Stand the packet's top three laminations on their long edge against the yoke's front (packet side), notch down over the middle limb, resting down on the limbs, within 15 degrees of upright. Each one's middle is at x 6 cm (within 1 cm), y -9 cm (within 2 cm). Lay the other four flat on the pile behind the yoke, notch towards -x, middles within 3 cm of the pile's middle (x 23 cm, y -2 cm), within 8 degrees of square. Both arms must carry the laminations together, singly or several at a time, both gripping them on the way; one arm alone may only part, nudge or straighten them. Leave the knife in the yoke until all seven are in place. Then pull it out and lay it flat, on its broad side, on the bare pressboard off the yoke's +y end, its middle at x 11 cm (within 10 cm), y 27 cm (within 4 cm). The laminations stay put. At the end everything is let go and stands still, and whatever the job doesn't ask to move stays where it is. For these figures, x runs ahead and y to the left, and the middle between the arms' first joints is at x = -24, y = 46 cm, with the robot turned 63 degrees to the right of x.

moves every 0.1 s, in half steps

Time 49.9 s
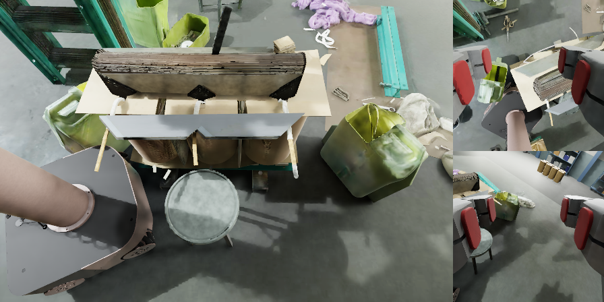C563 R445547216585538536548470418106e328542217 L385560444528595514589480459106e357514402

R501500503503496504500 L507506503
R502500501505494509500 L513510510502500496500
R505500504509484519500 L530524516501500494500
R505502509514476526500 L543538522502498492500
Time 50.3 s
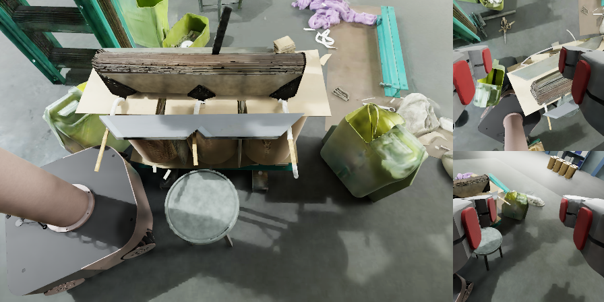C563 R446546217577544546558481421105e329537197 L390564447530594514589478459106e356519401

R506508520516466536500e567444302 L554554530503498488500
R511510527520462542500e616440305 L565566535504498486500
R521518541522460548500 L576582545508498479500e453590498
R521530554525460556500 L582596552510498474500e433608497
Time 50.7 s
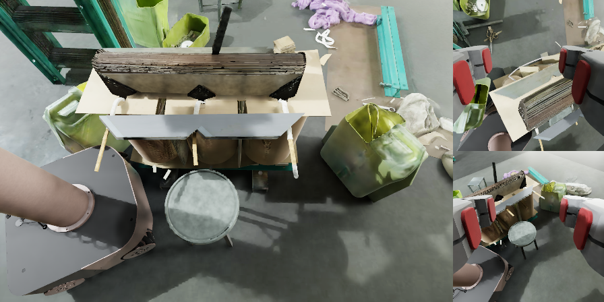C563 R448549225543554572578518440106e352524161 L407580454544588518585466460106e347534397

R523548573523464555500e683466431 L569606550514500469500
R527560583521472550500e669488473 L556608546516500466500
R530570596518482542500 L522604524519502456500
R526584605514490540500 L488604503522504448500e279602416
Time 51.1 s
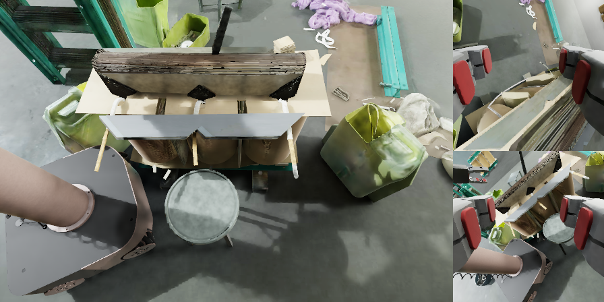C563 R454563244509551585574554460106e385518153 L419601462569566529570447453106e320555385

R520594613512498535500 L442588459516506452500e251564427
R518604617511506529500 L414572415510514456500e247516445
R512606620508512526500 L405556387498514471500
R507602621507516523500 L416538368491514478500
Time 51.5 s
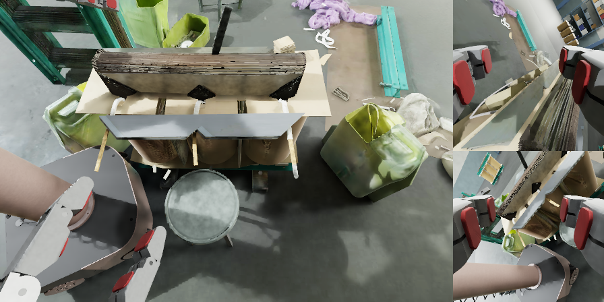C563 R458583266503547588560570460106e400518156 L405613447586543526550432446106e277560375

R502604623508520521500 L428532356483516483500
R502604618507522519500 L443522349478516490500
R492600625507524519500 L453522345477516493500
R490598626507526519500 L463522343471514495500e438466575
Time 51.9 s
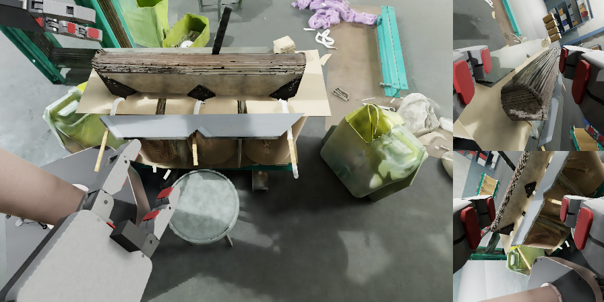C563 R458605291511544589542579455106e404535165 L392617417593536512537420452106e248549386

R482596622508526521500 L474524344470514499500
R477594620507526523500 L480522345470514499500
R469590614505526527500 L491518354469512501500
R462584608504526529500 L495520356470512503500e511512492
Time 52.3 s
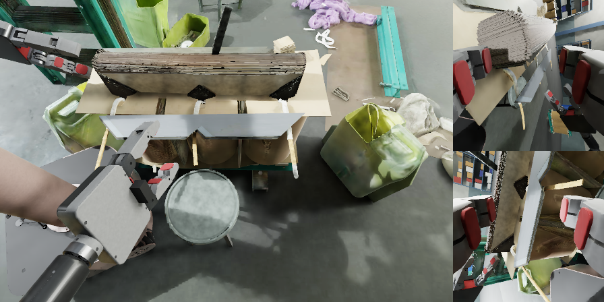C563 R454626315521544587518586452106e396555184 L388622385593536496533411469106e244547395

R460570590504522529500 L502516384472508502500
R461554574503516526500 L504514402475506502500
R470544554501512522500 L507508424482504500500
R474532541502510519500 L507504442487504500500e514512484
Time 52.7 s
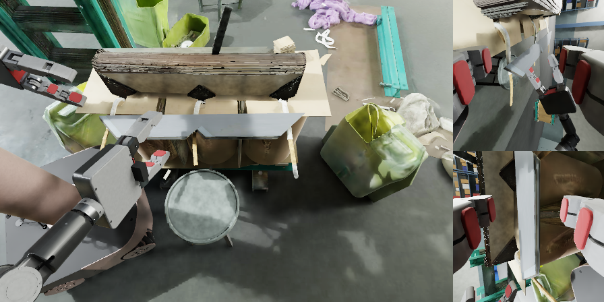C563 R446640332524547585493588453106e389563201 L388626362592537484535407487106e248551394

R480522528502508514500 L507502461491504500500e509508485
R487512518500504509500 L506500478496502500500
R492506507 L504498491
R496502503 L503498499
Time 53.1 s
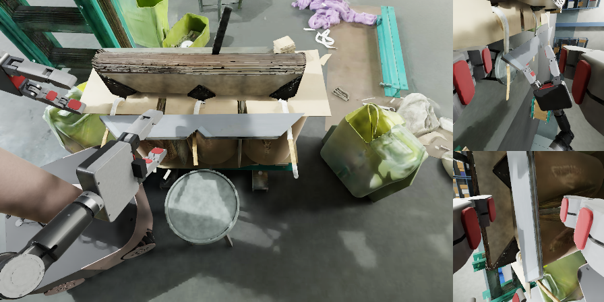C563 R445642335523548585487588454106e388564205 L388627357591537482535407491106e249552391

L504498502
L504496500
L502496501
R497502501 L502496501
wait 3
R499502506500500500460 L490502498
R503506512500500500460 L479504492501496503500
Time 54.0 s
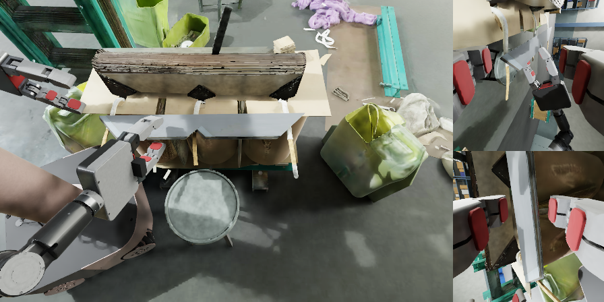C563 R444643335523548585487588454068e388564206 L388627357592536482535407491106e249552392

R505508518500500500460 L467506487501494503500e481484474
R505508522500500500460 L457508484500492504500
R504506515502500501490 L454510481502492505500
R502502510 L455510483500490504500e484484486
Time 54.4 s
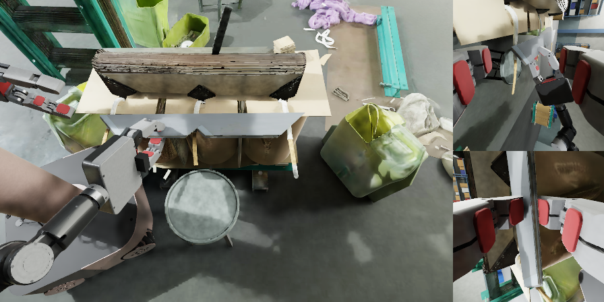C563 R445645339523548585488588454015e388564210 L379628354591539489538408492106e245548386

R503502504 L462516482500492504500e493494497
L472518485
L485524489
L493530490499500502500e516514494
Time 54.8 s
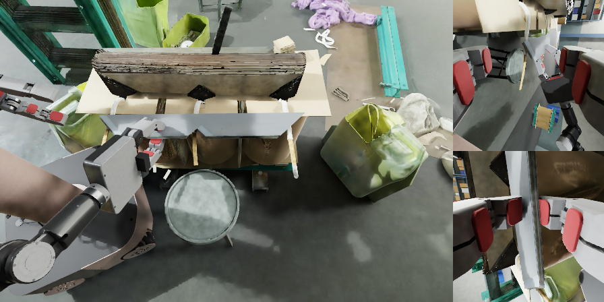C563 R445645339523548585488588454015e388565211 L373633351591541491541409493106e245548386

R498500499 L499528493e518514491
R496500500 L501528494
R479500497 L502522496
R461502493499498502500 L502518496
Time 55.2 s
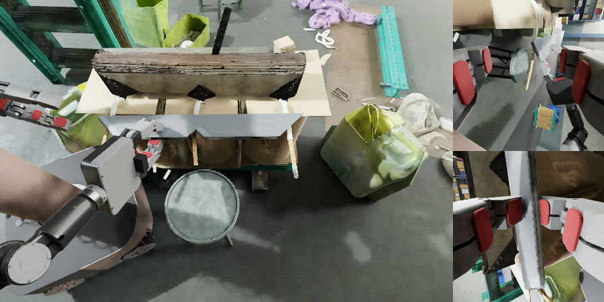C563 R443645339523548585487588454015e386565210 L373639350590542491541409493106e248551386

R444502492500496504500 L501508498
R431504487499494506500
R426506483499494506500
R431504483500494504500
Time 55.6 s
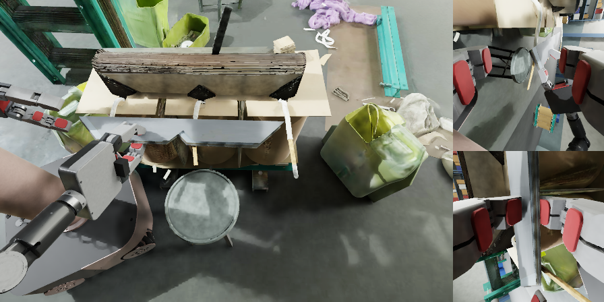C563 R431645336519549585485587453016e382565205 L373640350590542491541409493106e249552386

R446506475
R460506468
R476502471
R484504473
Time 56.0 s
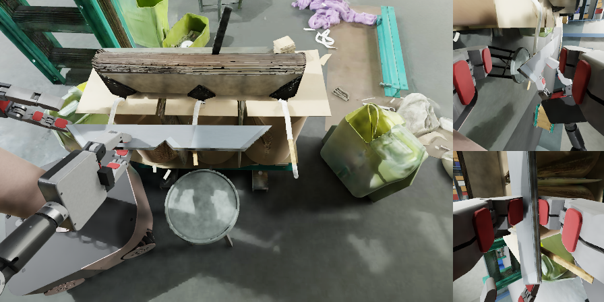C563 R421646331516549586486587453015e376564199 L373640350590542491541409493106e249552386

R493502486
R498500495
R500500500
hold
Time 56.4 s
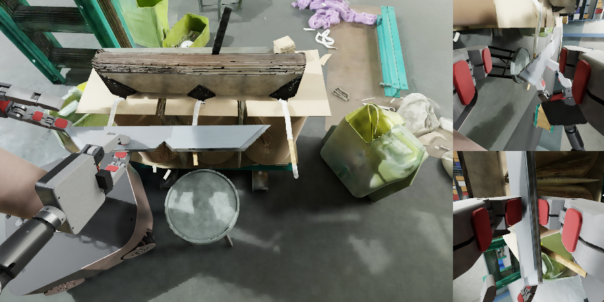C563 R421646329516549586486587453015e375564198 L373640350590542491541409493106e249552386

hold
hold
R498500499500498500540 L502502481499502502500
R499500497500498500540 L504504464498506504500
R501502494500500500540 L506506445497512505500
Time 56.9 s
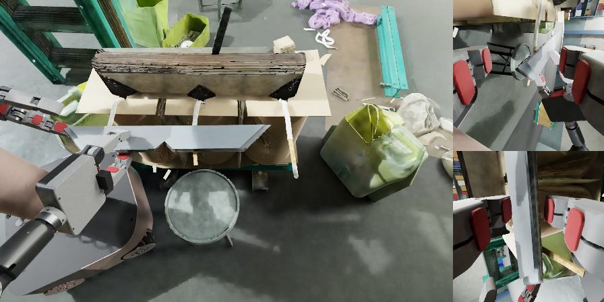C563 R421646329516549586486587453062e375564197 L374640344589543487542410492106e250552384

R500500491500500500540 L505510429497514507500
R499502478500500500534 L506510426496514509500
R498506462497500501516 L508510422496516509500
R498508453 L508516431496512509500
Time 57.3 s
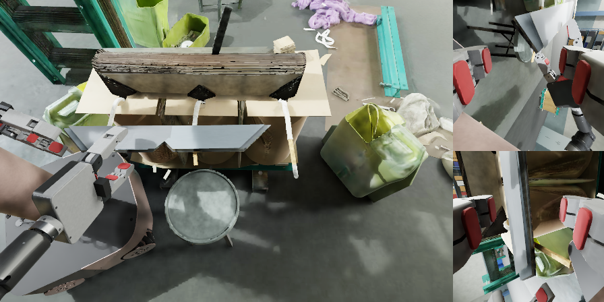C563 R420647323516549585485587453105e374563194 L375643327584548475547412489106e251551376

R497508450 L509520443497510507500e521496450
R496518452 L514526465498506504500
R495524458500502500500 L517530483
R497526468 L512524493
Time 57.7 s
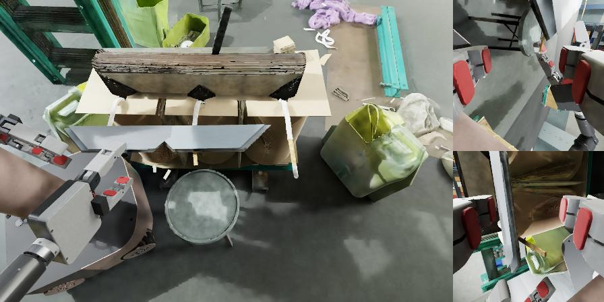C563 R420650314517549585485587453105e372561190 L377648320582550472549414489106e257553372

R497528474497502501500 L509518500
R500522480 L505512509
R501516485 L501506516
R501510494 L501504516
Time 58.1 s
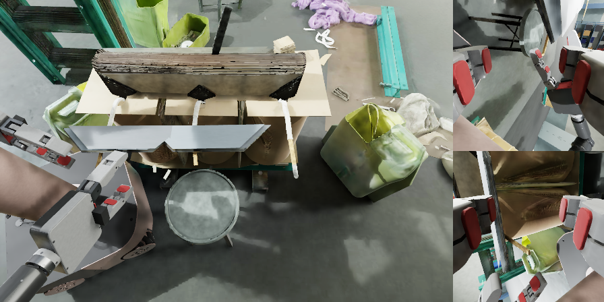C563 R419655310517550585484586452105e371561191 L378651321582550472549414489106e259555374

R501502498 L500504513
L499502506
hold
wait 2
L509500519
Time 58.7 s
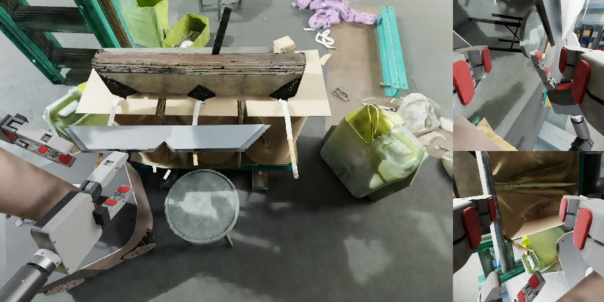C563 R420655310517551585484586452105e371561191 L378651323582550471549414489106e259556376

L513502539499502502500
L516504550
L516504550
L510508531
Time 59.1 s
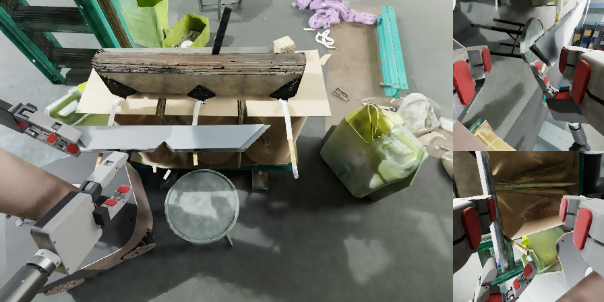C563 R420655310517551585484586452105e371561191 L381652333581551471550414489106e259556379

L504510511
L501510503
L500510500
L500510500
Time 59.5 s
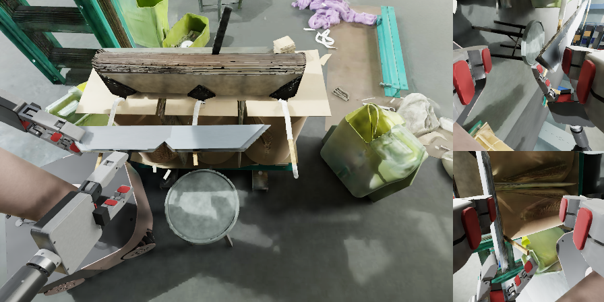C563 R420655310517551585484586452105e371561191 L382654334581550471549414488106e260558382

L501506498
hold
hold
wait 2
L498504499e504504511
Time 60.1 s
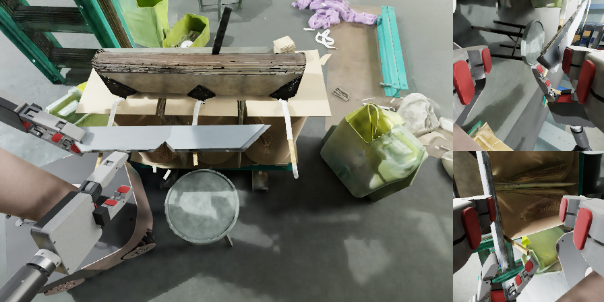C563 R420655310517551585484586452105e371561191 L382654334582550471549414489106e261559384

L498504499e507506512
L498506499
L498506499
L499506497
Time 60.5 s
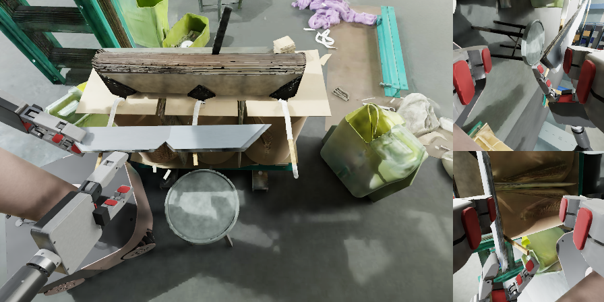C563 R420655310517551585484586452105e371561191 L382655334582550471549413488106e263559386

L501506498
hold
hold
hold
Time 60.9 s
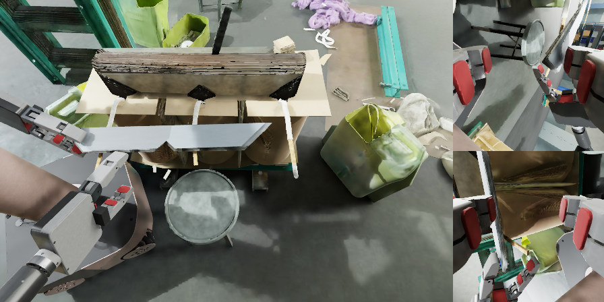C563 R420655310517551585484586452105e371561191 L383655333582550471548413488106e263560386

hold
L497502501
L496504500
L496506500
L496506503
L496506503
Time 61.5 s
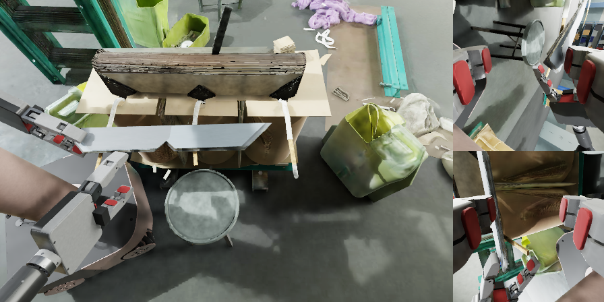C563 R420655310517551585484586452105e371561191 L382656334582549471548413487106e264560387

L495506502
L497504501
hold
hold
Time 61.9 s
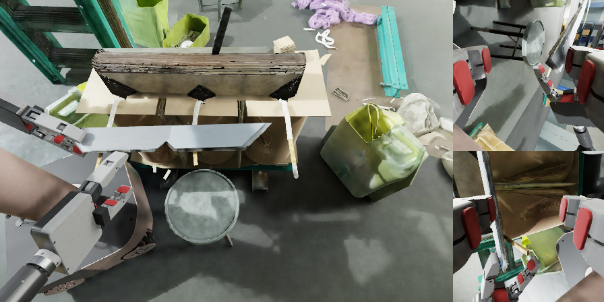C563 R420655310517551585484586452105e371561191 L382656334582549471548413487106e264561388

hold
L497486501497500501460
L497472501498500499460
L500500500500500500460
L500500500500500500460
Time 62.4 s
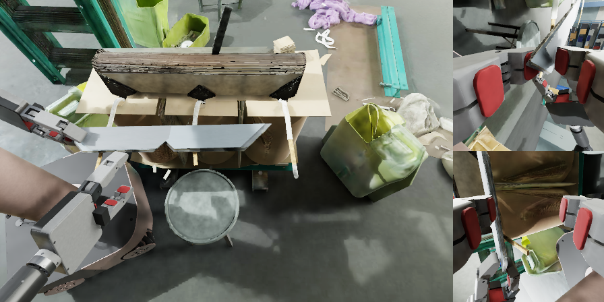C563 R420655310517551585484586452105e371561191 L385652334583547471545412486021e264560386

L504494500501500498490
L501496498499500502492
hold
L497510501
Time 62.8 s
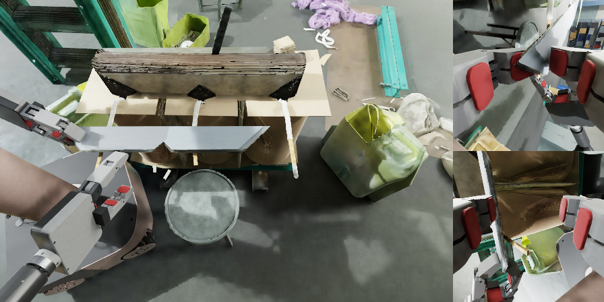C563 R420655310517551585484586452105e371561191 L386651334583547471545412484011e263560385

L496522500
L497518501
L495516502
L495512502
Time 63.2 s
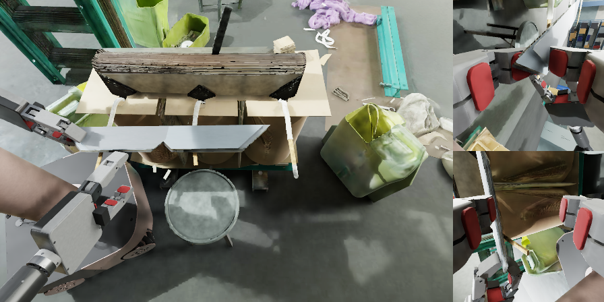C563 R420655310517551585484586452105e371561191 L386651334583547471545412485011e264560385

L496512500
L496510500
L496508500
L496506500
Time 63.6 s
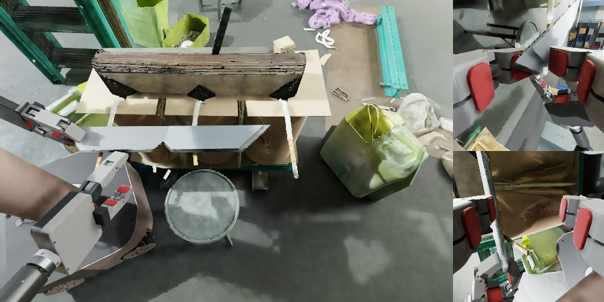C563 R420655310517551585484586452105e371561191 L386651334583547471545412485011e263560385

L499498502498498499500
L504490502
L508482502499500497500
L511474505498500495500e493498506
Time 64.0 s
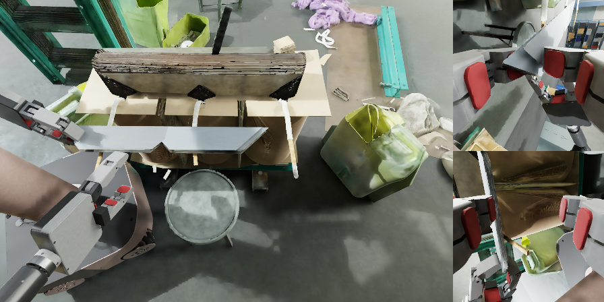C563 R420655310517551585484586452105e371561191 L388648334584545471543411485009e263559385

L509476504498500495500
L505482503
L503490499
L501498503
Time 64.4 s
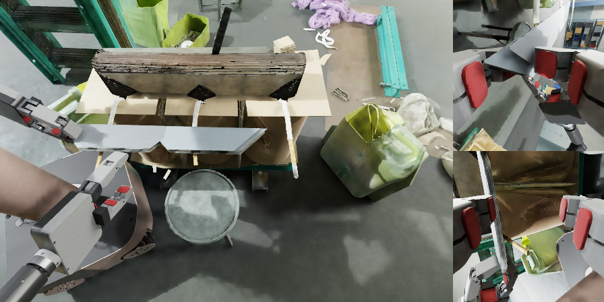C563 R420655310517551585484586452105e371561191 L388646335585544471542410485009e261559385

hold
hold
L501502498
L503504495
L502504492500498500500
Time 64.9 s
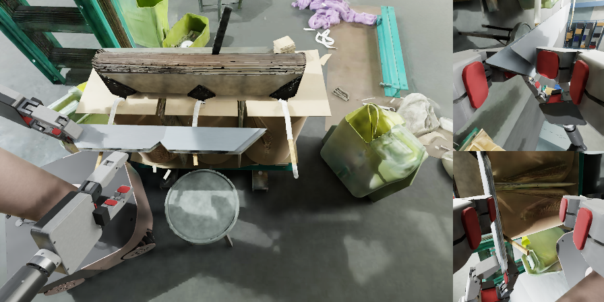C563 R420655310517551585484586452105e371561191 L388647334585545472542410485009e262559385

L501506489
L502506492500498500500
L501506494
L500502496
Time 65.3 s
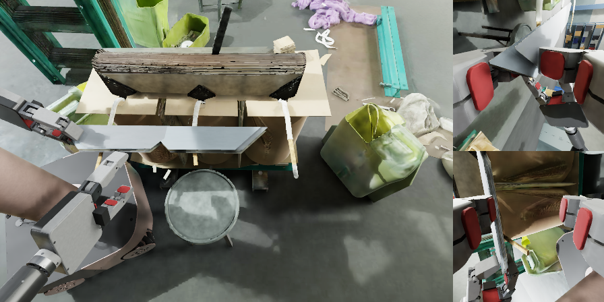C563 R420655310517551585484586452105e371561191 L389648333585544473542410486009e263560384

hold
hold
hold
hold
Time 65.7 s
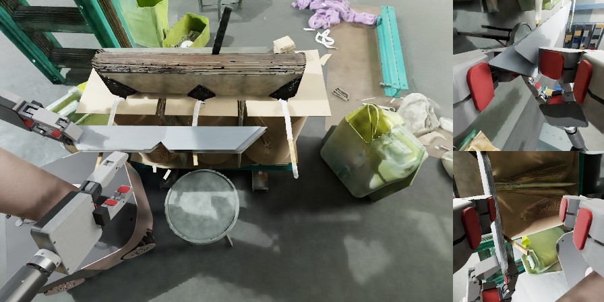C563 R420655310517551585484586452105e371561191 L389648333585544473542410486009e263560384

L500502500500500500540
L500502500500500500540
L500500500501500498540
L502498501501500498540
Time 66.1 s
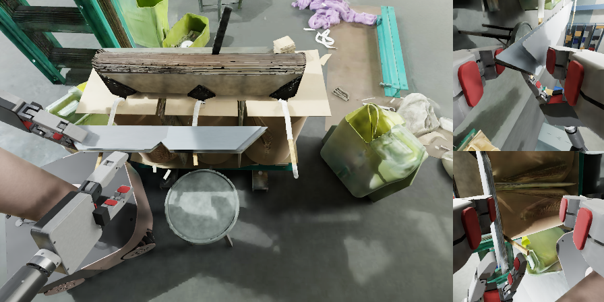C563 R420655310517551585484586452105e371561191 L388648332585544473542410487067e264560384

L500500500500500500539
L499500502500498500522
L500500500500500500506
hold
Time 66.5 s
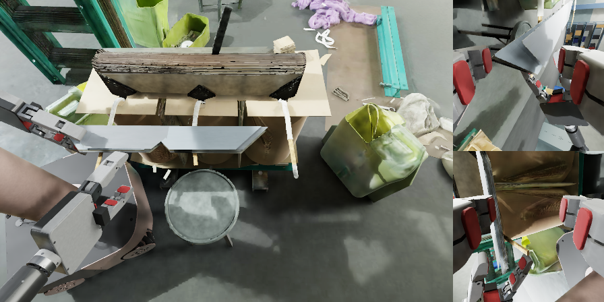C563 R420655310517551585484586452105e371561191 L388648332585544472542410486106e264560384

hold
hold
L496500498
L495500496
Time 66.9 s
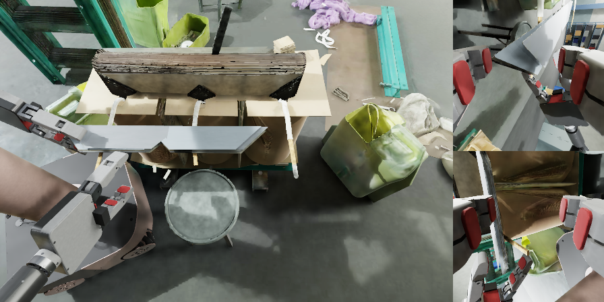C563 R420655310517551585484586452105e371561191 L388648332585544473542410486106e263560384

L488500488499500502500
L478500481498500504500
L472502476497502505500
L471502473497502505500
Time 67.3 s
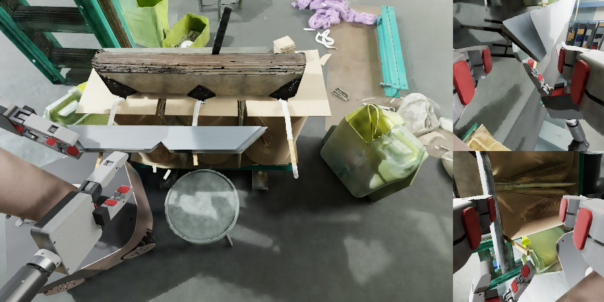C563 R420655310517551585484586452105e371561191 L383648328584546471544411487106e261558381

L471506473497500505500
L471510469497500507500
L476512471497500505500
L476514476497500505500
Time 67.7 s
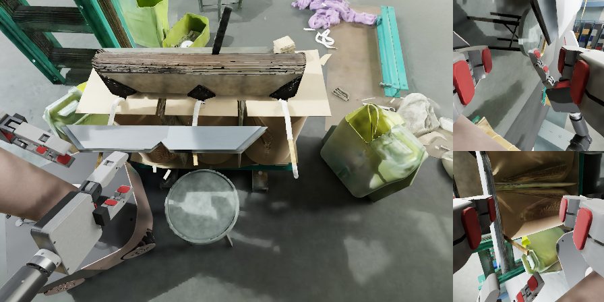C563 R420655310517551585484586452106e371561191 L377651322582550470548413488106e259556378

L485512491
L494512508
L498508510
L499506511
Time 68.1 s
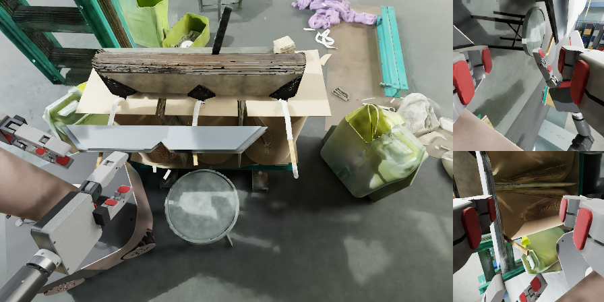C563 R420655310517551585484586452106e371561191 L375653323581550470549414489106e259557380

L500504504
hold
hold
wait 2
L500504500
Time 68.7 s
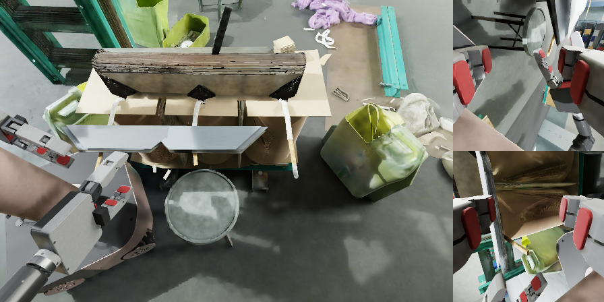C563 R420655310517551585484586452106e371561191 L375653323581550470549414489106e260557380

L499510497499502502500
L499512497
L500510500
L501504507
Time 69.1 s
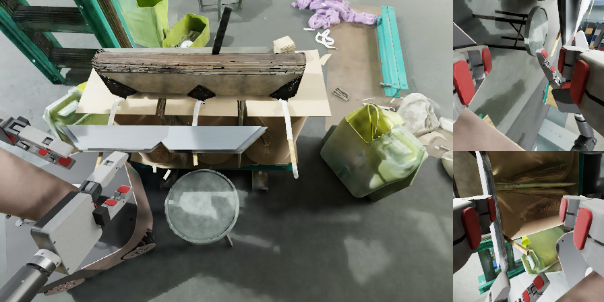C563 R420655310517551585484586452106e371561191 L375655323580551469550414489106e261558382

L500500513
L501500527
L500502538
L501502527
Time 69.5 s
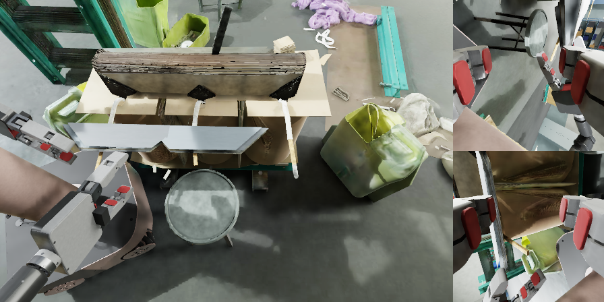C563 R420655310517551585484586452106e371561191 L375655327580551469550414488106e260558385

L499500506
hold
hold
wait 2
R492502507500508500500
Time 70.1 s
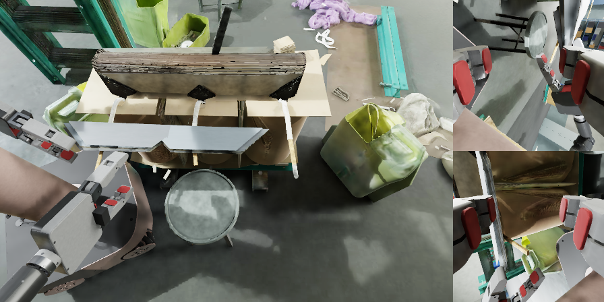C563 R420655310518551584484586452106e370561192 L375655328580551469550414488106e260558385

R484504515500514500500
R489504515502510501500
R496502514
R501500522
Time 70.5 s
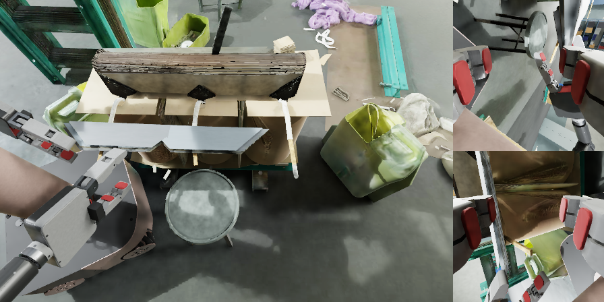C563 R418656313523550584481587454106e363562196 L375655328580551469550414488106e260558385

R503500532
R502500519
R500498504
hold
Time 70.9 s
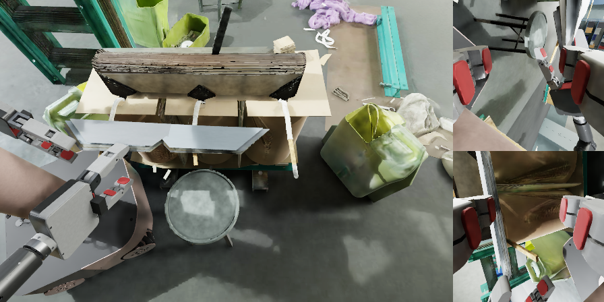C563 R418655316523550584481587454106e363563199 L375655328580551469550414488106e260558386

hold
L501498503500504500500
L502496505500508500500
L501500512
L500502513e506504520
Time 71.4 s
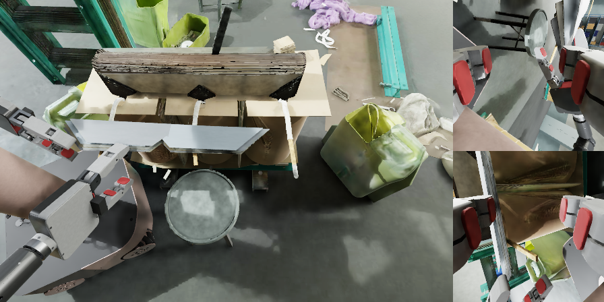C563 R418655316523550584481587454106e363563199 L375655330579551466549414487106e260558388

R500502500 L499506506
R500504500 L501510503
R500506500 L501508498
R501504503 L501506498
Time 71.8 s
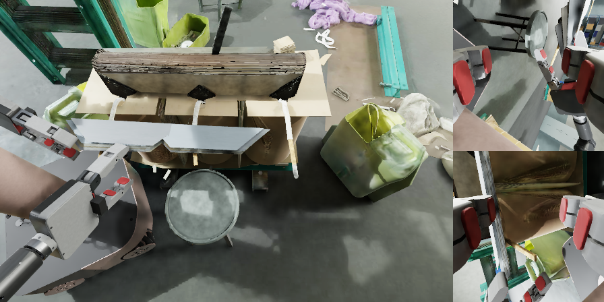C563 R418656317523550584481587454106e364563199 L376656330580550466549414487106e262560391

R499504502
hold
R502502510
R502502519
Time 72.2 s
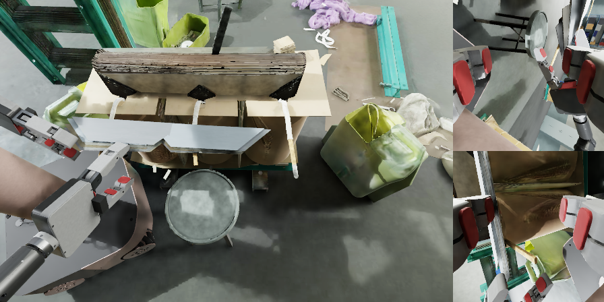C563 R418657317523550584481587454106e364563200 L376656330580550466549414487106e262560391

R500500513
R500500500
R500500500
R499510502
